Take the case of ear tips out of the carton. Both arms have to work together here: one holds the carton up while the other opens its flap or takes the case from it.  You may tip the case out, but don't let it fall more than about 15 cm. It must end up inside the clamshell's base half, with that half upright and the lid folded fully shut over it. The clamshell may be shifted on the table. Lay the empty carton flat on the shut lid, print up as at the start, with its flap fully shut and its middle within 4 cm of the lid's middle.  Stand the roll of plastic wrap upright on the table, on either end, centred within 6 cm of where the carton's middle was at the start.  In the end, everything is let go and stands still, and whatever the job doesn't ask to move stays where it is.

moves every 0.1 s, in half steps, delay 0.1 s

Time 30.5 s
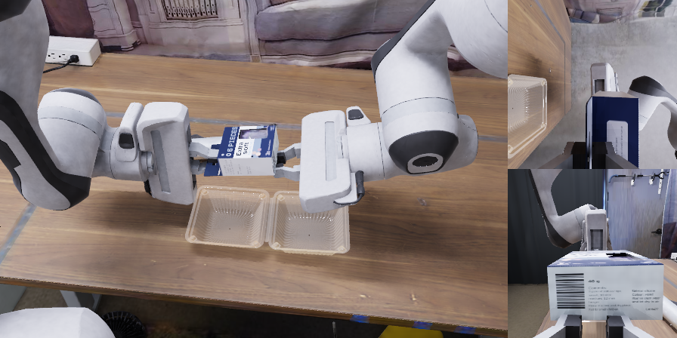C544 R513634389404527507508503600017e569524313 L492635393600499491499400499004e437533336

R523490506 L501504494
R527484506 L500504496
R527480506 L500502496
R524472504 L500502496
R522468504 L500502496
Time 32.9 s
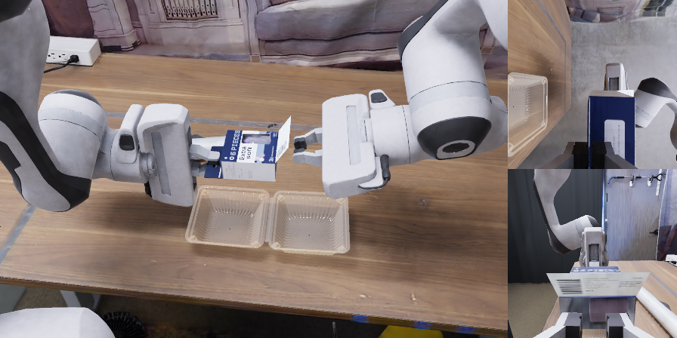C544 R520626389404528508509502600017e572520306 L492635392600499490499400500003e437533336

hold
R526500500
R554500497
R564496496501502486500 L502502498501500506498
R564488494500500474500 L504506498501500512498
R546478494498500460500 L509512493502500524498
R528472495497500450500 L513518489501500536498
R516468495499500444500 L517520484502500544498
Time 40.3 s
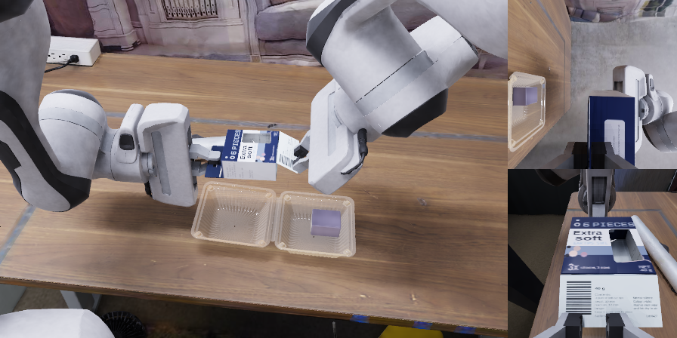C544 R521631386438578505510501600017e566516294 L492635392600499490499400500003e438533336

R458524520
R470516521
R480510522503498506500
R488510523
R490508523
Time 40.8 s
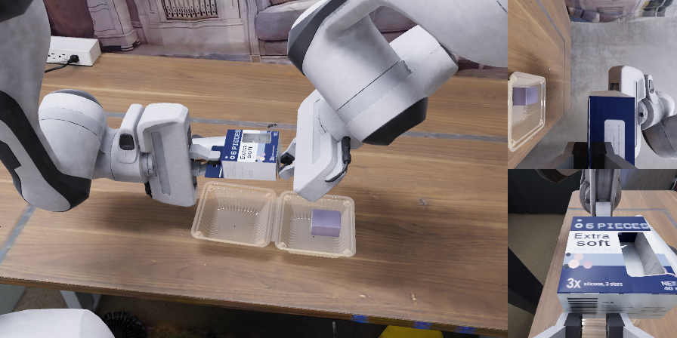C544 R516633386438578505509501600017e565517296 L492635392600499490499400500003e438533336

R502504520
R514498519
R530490517
R542484516
R545480512
R543478506503496506500
R536480501501494506500
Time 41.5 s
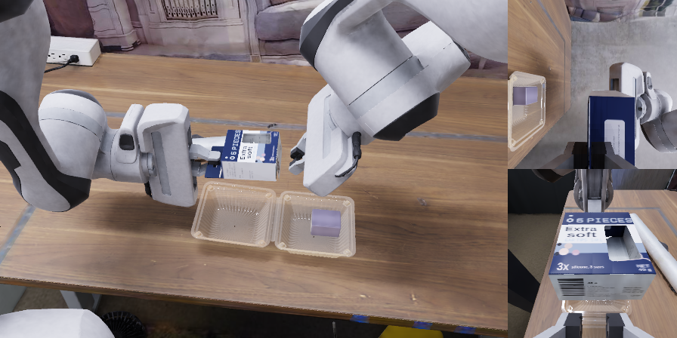C544 R522631389438578507511500599017e566517296 L492635391600499490499400500003e438533336

R528484495500494504500
R524486494500494504500
R521488492500494504500
R523488492499494506500
R526488494499496506500
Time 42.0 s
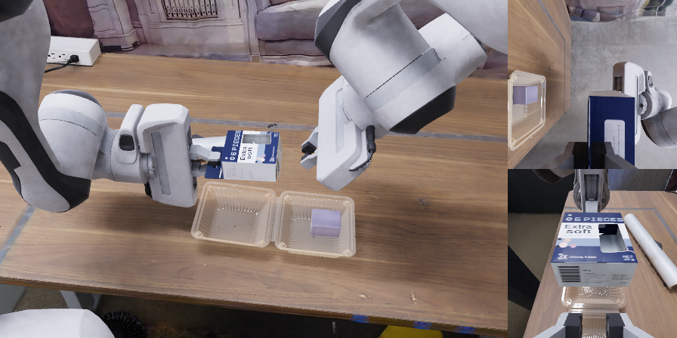C544 R525629388438578507510500599017e567516293 L492635391599499490499400500003e438533335

R524488496499496506500
R518492496500496504500
R512494495500496504500
R507496493500494504500
R508496495498494504500
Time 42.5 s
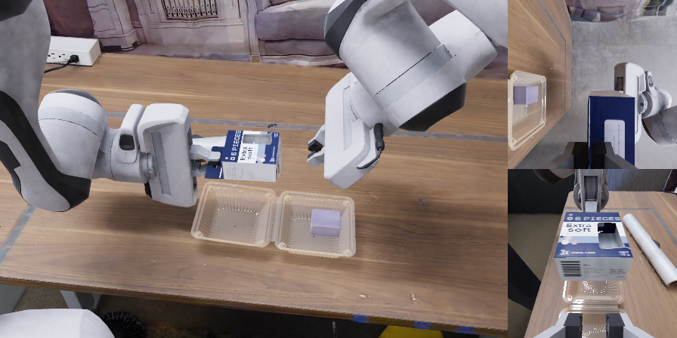C544 R527628388438578507511499599017e567516293 L492635391600500490500400500003e438532335

R508496495498496504500
R506496495499496506500
R506496497499496506500
R506496497499496506500
R508496497501496506500
R508496497501496506500
R508496497501496506500
R508496497501496506500
R508496497501496506500
R506496497
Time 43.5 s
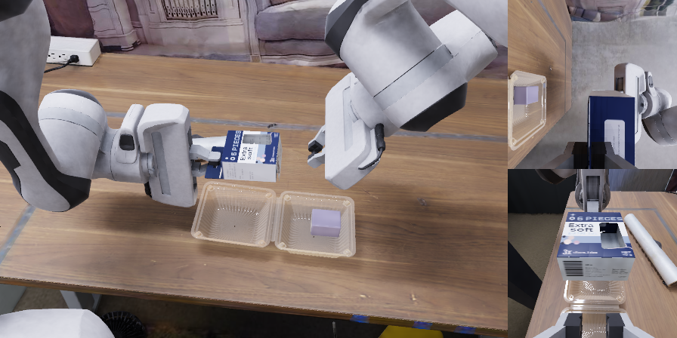C544 R528628388437578506509500600017e568516292 L492635391600500490500400500003e438532335

R504498500
hold
hold
R496500500
R496500500
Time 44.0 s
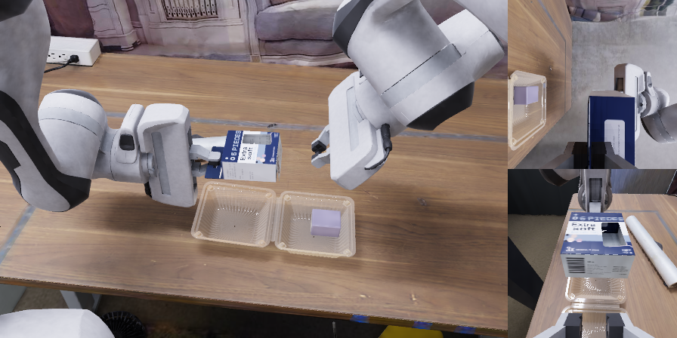C544 R528628388436577505508500600017e568516292 L492635391600500490500400500003e438532335

R490508505
R485516509
R465512511
R447508513
R439518514
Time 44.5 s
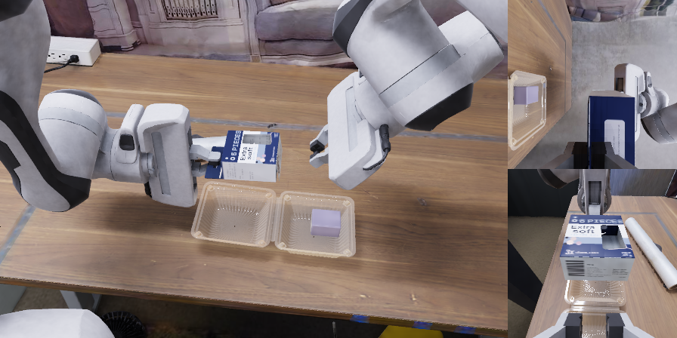C544 R526628387435576505508500600017e568516293 L492635391600500490500400500003e438532335

R439530518
R444538523
R448542525
R454536526
R458530528
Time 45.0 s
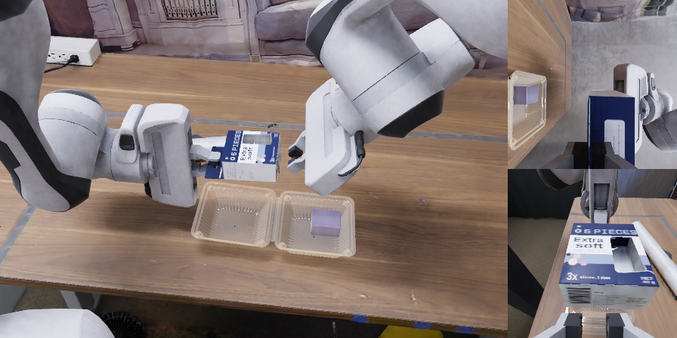C544 R518631387435576504507500600017e566517295 L492635391600500490500400500003e438532335

R468522527
R478516524
R484514524
R486512521
R496506520
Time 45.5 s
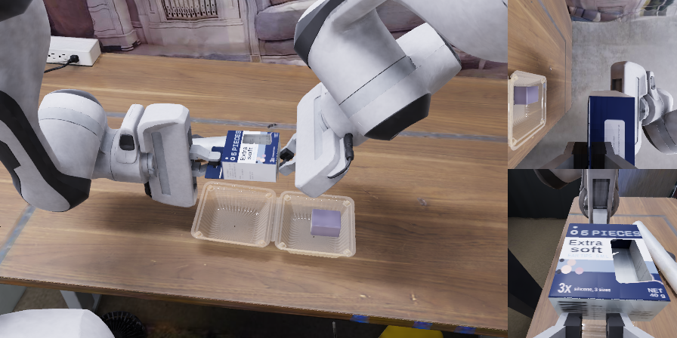C544 R517632388435576505507500600017e565517297 L492635391600500490500400500003e438532335

R508502519
R524492518
R536486515
R539482512
R537480507
R532482501
R524488496
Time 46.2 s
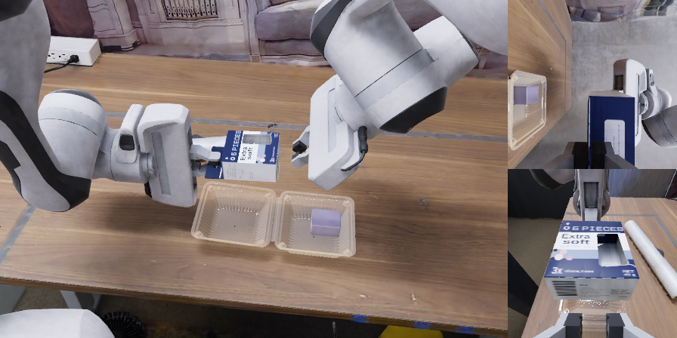C544 R522629390435576507509499600017e566517296 L492635391600500490500400500003e438532335

R520492494
R517492492
R520492494
R522492494
R518494494
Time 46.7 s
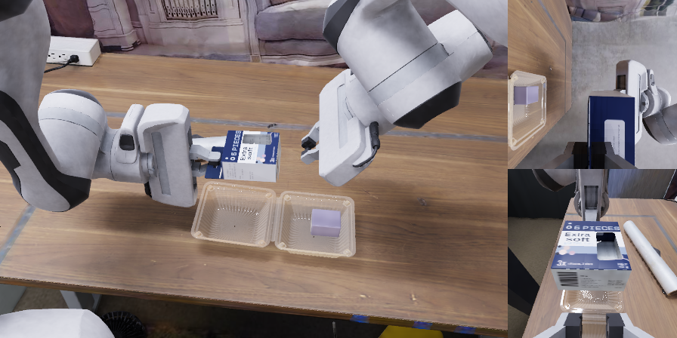C544 R526627390435575507509499600017e567516294 L492635391600500490500400500003e438532335

R514496495
R508498495
R506500497
R504502498
R504502498
R504502498
R504502498
R504502498
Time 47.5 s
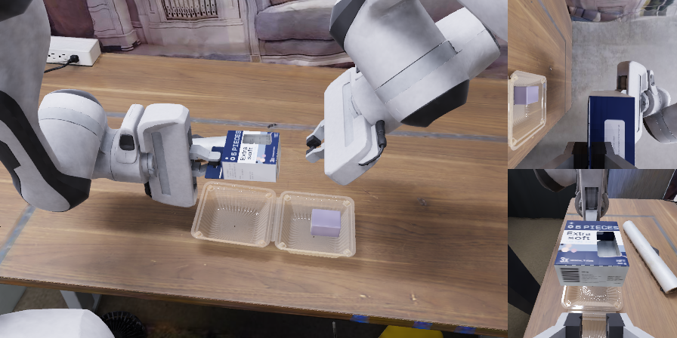C544 R527627389435576506508498600017e568516293 L492635391600500490500400500003e438532335

R504500498
hold
hold
hold
hold
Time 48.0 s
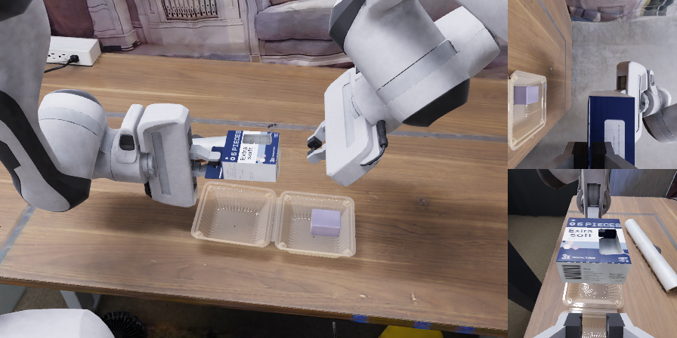C544 R527627389436576506508499600017e568516293 L492635391600500490500400500003e438532335

R492506501
R484514501
R466532503
R446550507
R435550510
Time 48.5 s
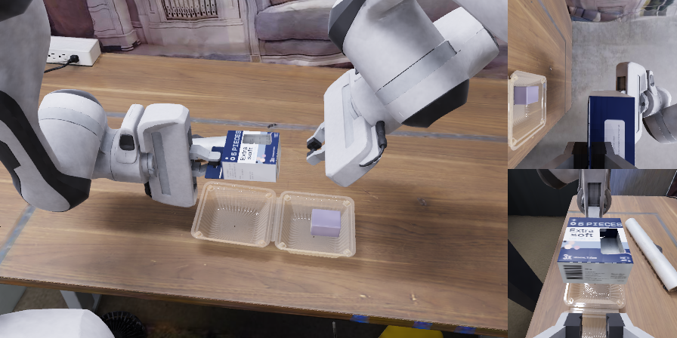C544 R525628388436576505508500600017e567516294 L492635391600500490500400500003e438532335

R431548514
R434536520
R438524528
R448516529
R458514528
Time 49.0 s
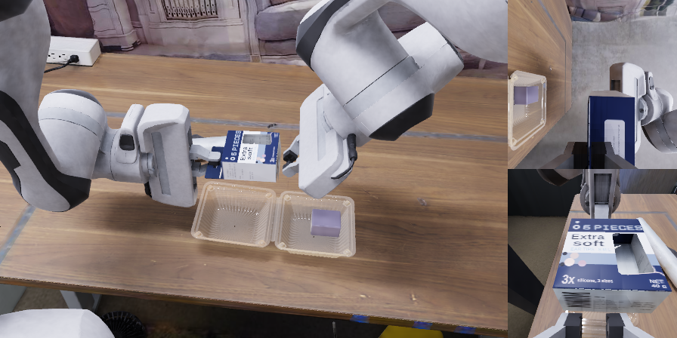C544 R516632387436577503506501600017e565517297 L492635391600500490500400500003e438532335

R468514525
R472514525
R474514523
R474514523
R486508521
R500500520
R518492518
R532484517
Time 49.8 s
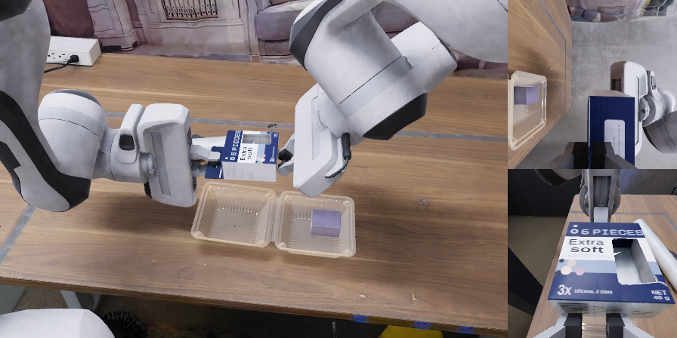C544 R517632388436577504507501600017e565517297 L492635391600500490500400500003e438532335

R540480514
R537478509
R530482501
R522488498
R518490494
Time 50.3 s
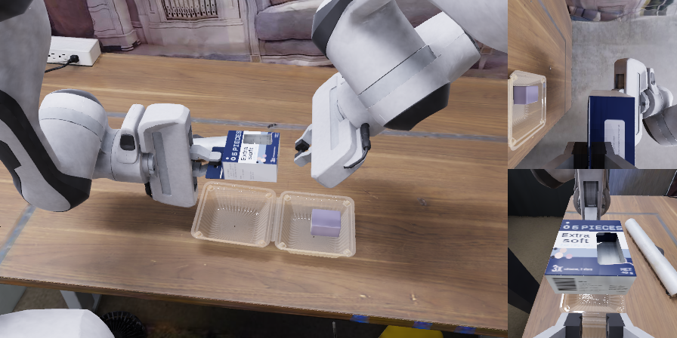C544 R523629390436577506509500600017e567517295 L493635391599500490500400500003e438532335

R516492495
R516492495
R516492497
R516492497
R510494497
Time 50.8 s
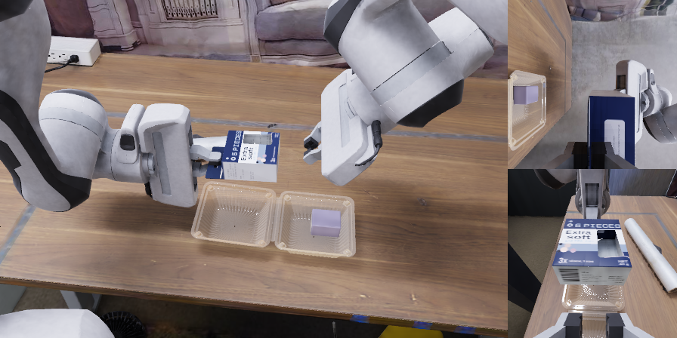C544 R526627389436577506508500600017e568516293 L493635391599500490500400500003e438532335

R506496497
hold
hold
hold
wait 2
R494504501498506496522 L484500503
